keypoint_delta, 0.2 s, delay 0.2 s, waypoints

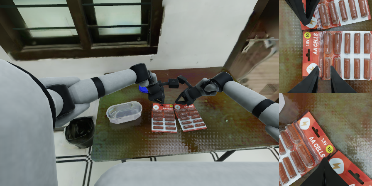R 200 560 479, -61 78 15, 58 31 76, 0. L 109 519 448, 45 89 -2, -4 0 -100, 17. Base. Camera 612, 0 72 70, 100 0 0

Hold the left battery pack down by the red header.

R495502500500499502500499502 L511505497501499493502499502 B499500500
